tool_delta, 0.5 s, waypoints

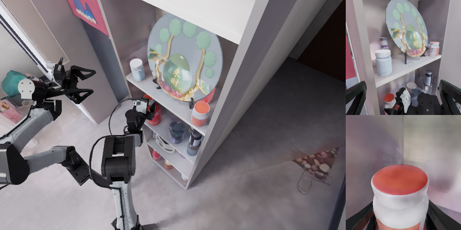R -129 745 550, 31 11 94, 95 -1 -32, 58. L -316 481 457, 98 -13 16, 16 0 -99, 98. Camera 921, 0 85 53, 100 0 0

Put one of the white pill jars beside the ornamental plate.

R515500496500503501488 L500500500500500500500
